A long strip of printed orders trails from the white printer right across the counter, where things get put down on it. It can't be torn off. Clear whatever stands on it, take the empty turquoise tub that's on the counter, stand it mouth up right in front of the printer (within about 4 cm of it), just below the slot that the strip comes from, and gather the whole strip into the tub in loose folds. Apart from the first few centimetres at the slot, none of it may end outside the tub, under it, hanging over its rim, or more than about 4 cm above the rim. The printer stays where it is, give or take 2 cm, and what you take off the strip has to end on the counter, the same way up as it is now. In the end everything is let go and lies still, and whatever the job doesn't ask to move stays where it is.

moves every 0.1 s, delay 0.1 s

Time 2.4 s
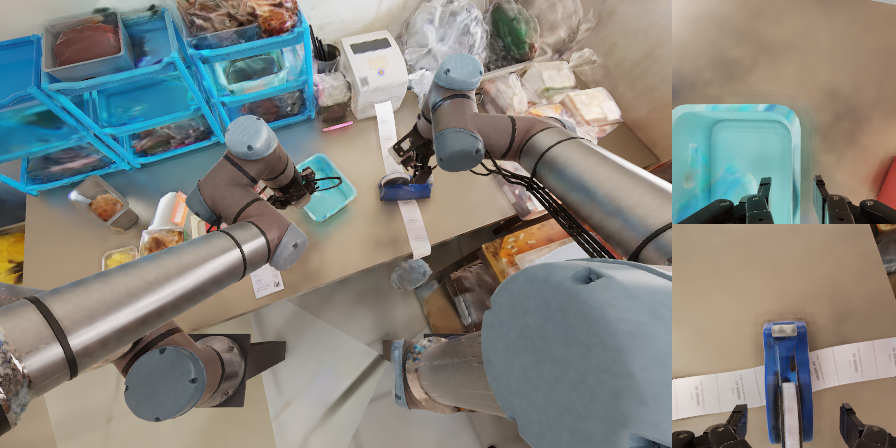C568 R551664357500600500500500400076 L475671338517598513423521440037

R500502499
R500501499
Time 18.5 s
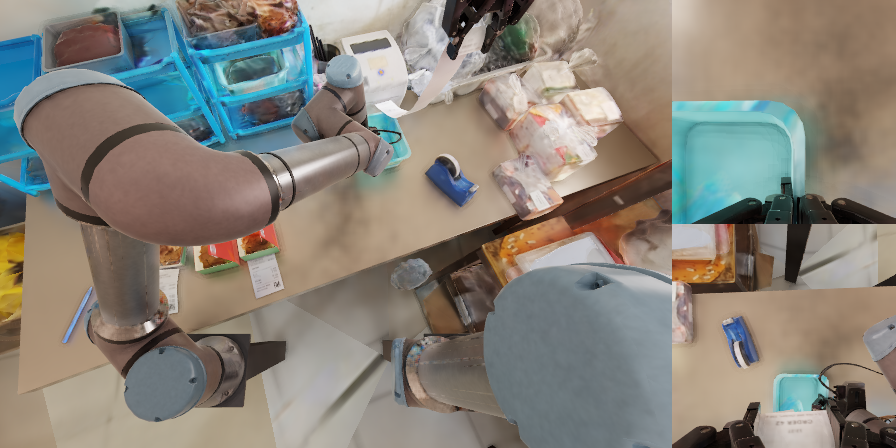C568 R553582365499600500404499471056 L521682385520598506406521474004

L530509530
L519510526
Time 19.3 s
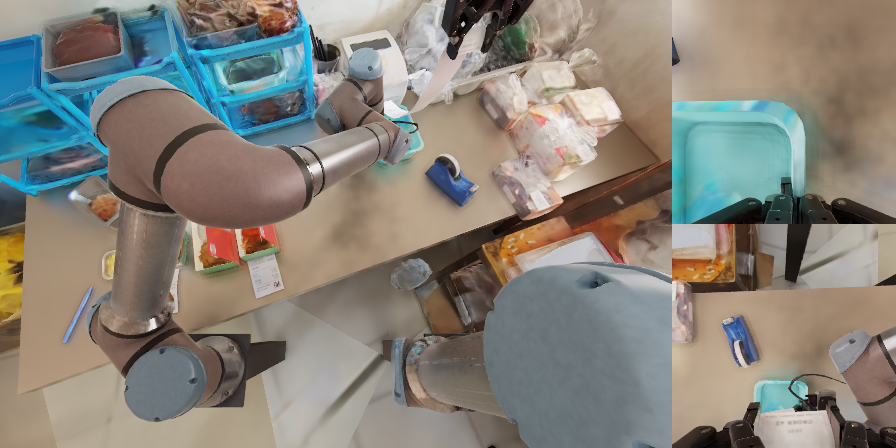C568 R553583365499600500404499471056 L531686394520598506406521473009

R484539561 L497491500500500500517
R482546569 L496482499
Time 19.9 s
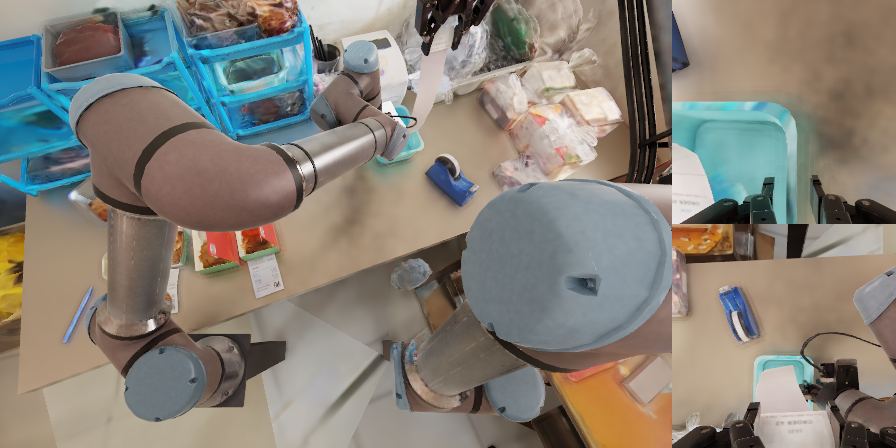C568 R548597386500600500404500472056 L528678394523597507407524472038

R487552553504501501490 L430427472518487461540
R486552558506500502490 L421429468521485455529
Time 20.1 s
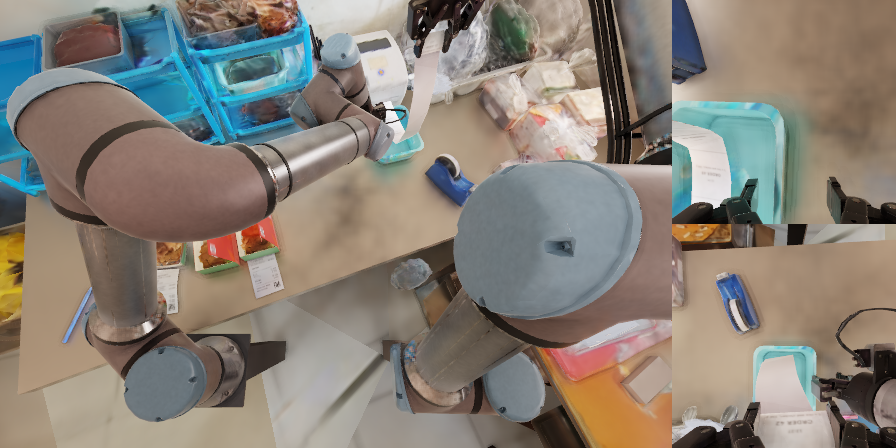C568 R547603392500600500404500472056 L522670392533593513411535470065

R484552565508500502490 L417430466523484452516
R483553569509500503490 L414431464523484451516
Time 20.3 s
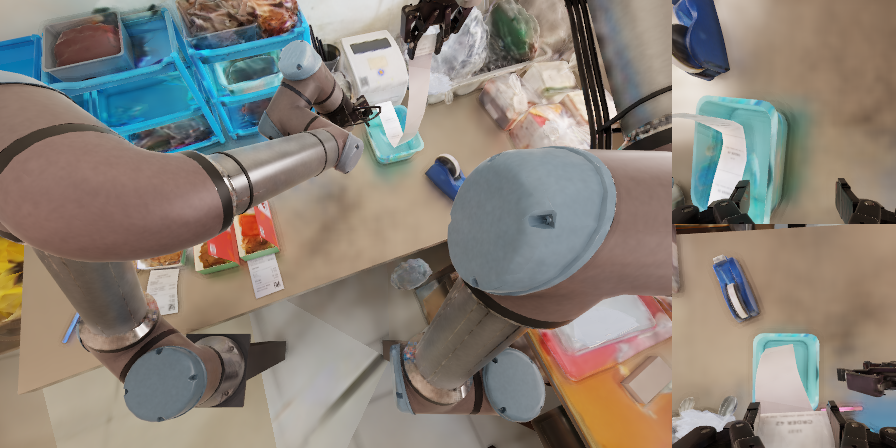C568 R546609399500600503404500472056 L513661389548585523422553468076

R482552572510500503490 L426441468520487458508
R482551573512500503490 L439451472516489466500
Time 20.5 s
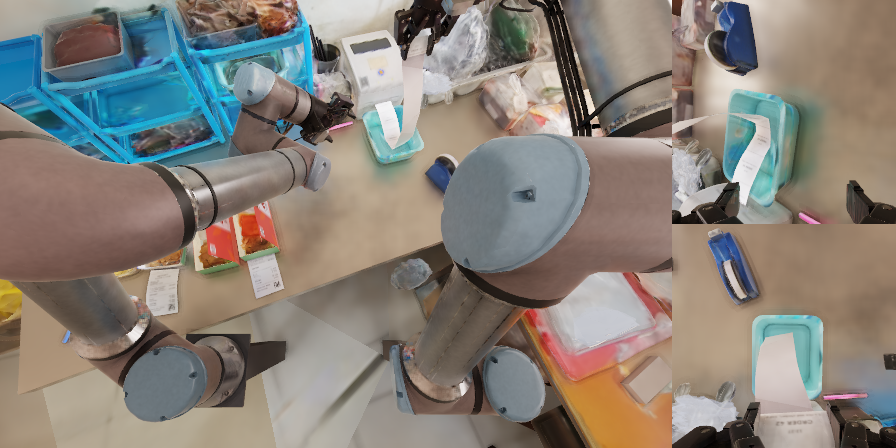C568 R544616407499600506404500472056 L503654386562570534437571469087

R482550572515500504490 L459466479511493478500
R482550570518500505490 L475479486507496487500
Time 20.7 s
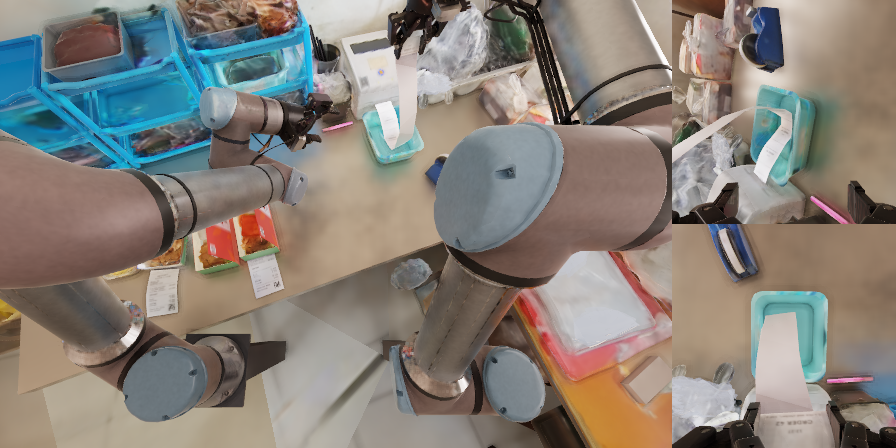C568 R542621416497599511404501472056 L495647382571557542450582471088

R483548565522500507490 L486488492504498493500
R484547560524500508490 L493494496502499497500
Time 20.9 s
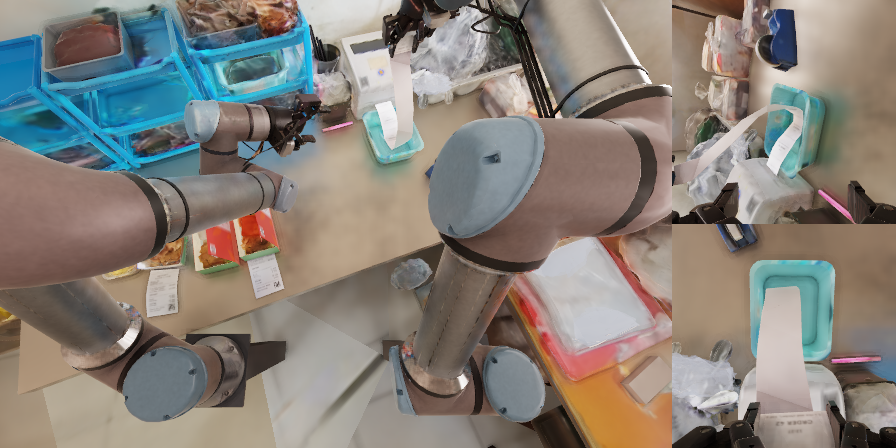C568 R540627425496598519404501473056 L491644380573551545457586473088

R487539548522500507490 L497496498
R491531537518500506490 L498498499
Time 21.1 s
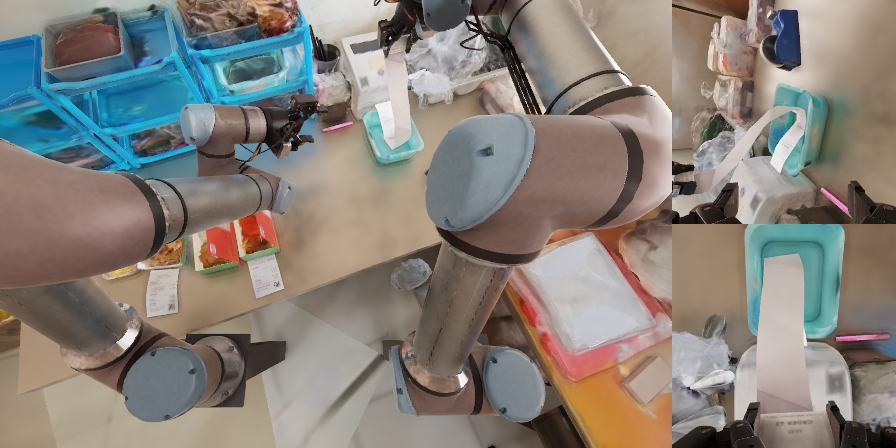C568 R538632432493596528404501472056 L490644380574549546458587474088

R495521524512500504490 L499498499
R497514514507500502490
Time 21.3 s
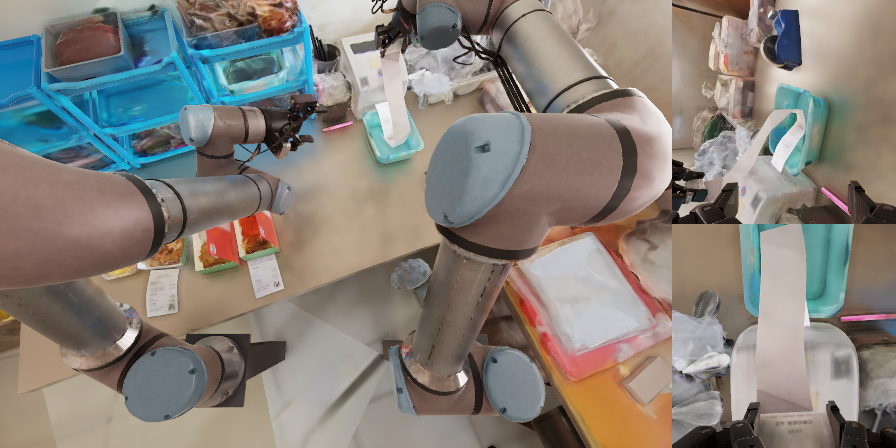C568 R537636437490593536404501473056 L490643380574549546459587474088

R498509507503500501490
R499506503
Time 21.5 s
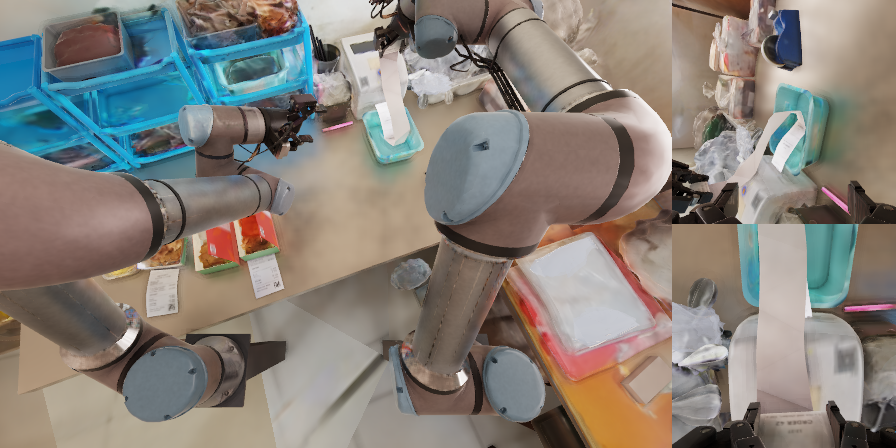C568 R537638439489591540404501472056 L490643380574549546459587474088

R500505502
R500504501
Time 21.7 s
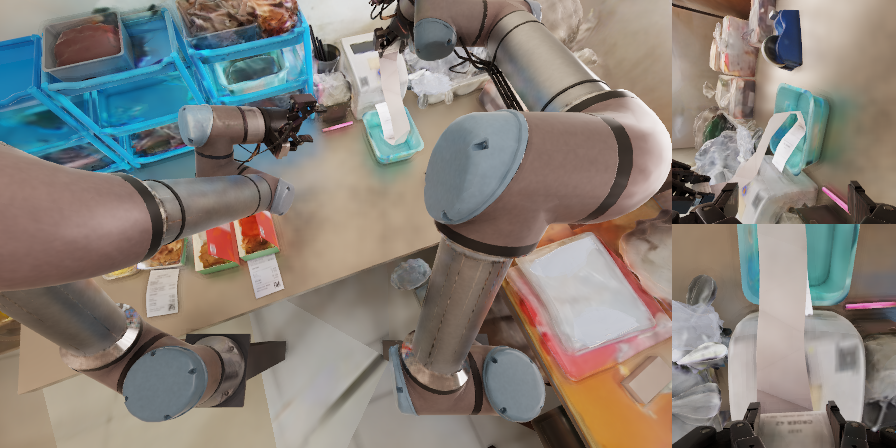C568 R537638440489591541404501472056 L490643380574549546459587474088

R500503500
R500502500
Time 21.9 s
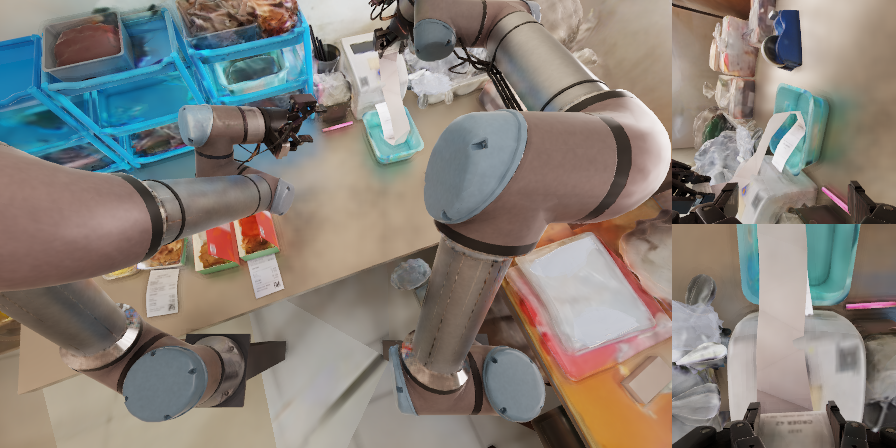C568 R537639440489591541404501472056 L490643380574549546459587474088

hold
hold
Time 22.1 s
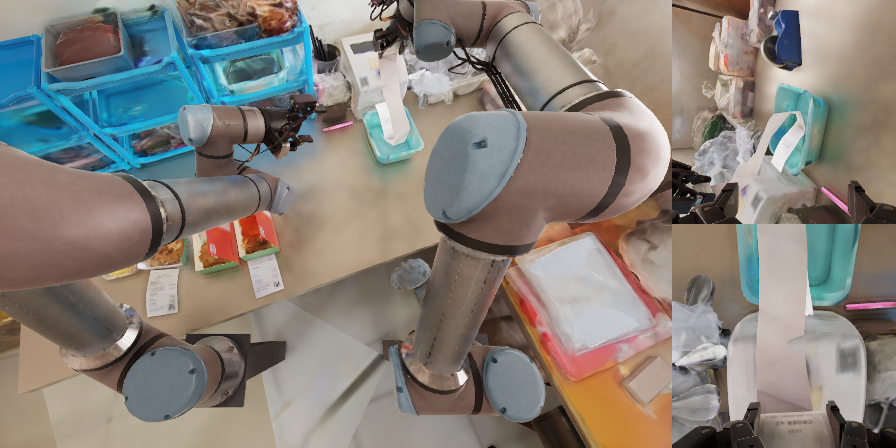C568 R537639440489591540404500472056 L490643379574549546459587474088

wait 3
R500501496503500501490
R501503492505500502490
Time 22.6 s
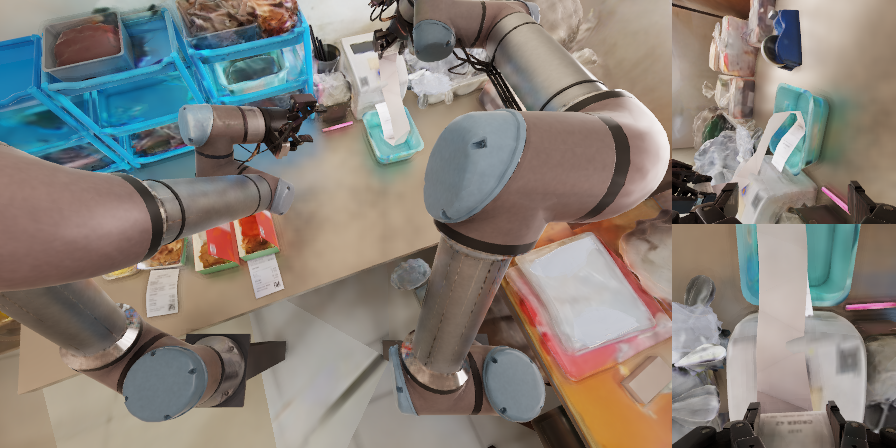C568 R537639440489591540404500473056 L490643380574549546458587474088

R502508481512500504490
R503510471517500505490
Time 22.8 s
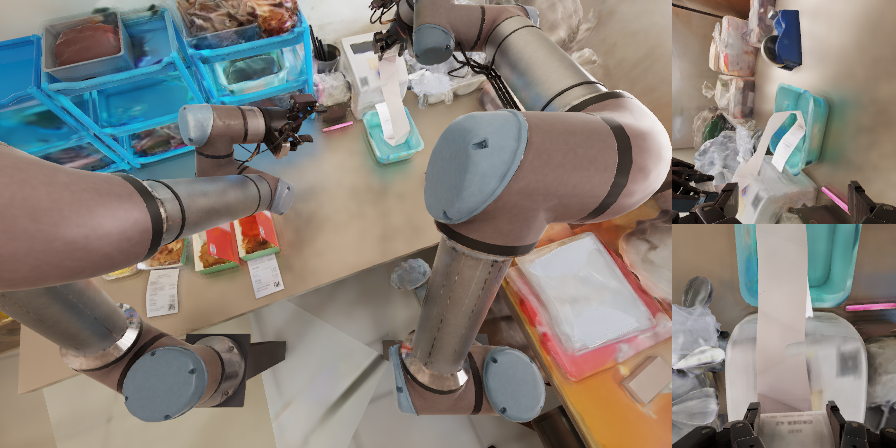C568 R537640439488590541404500473056 L490643380574549546458587474088

R505517461518500506490
R507521454517500505490
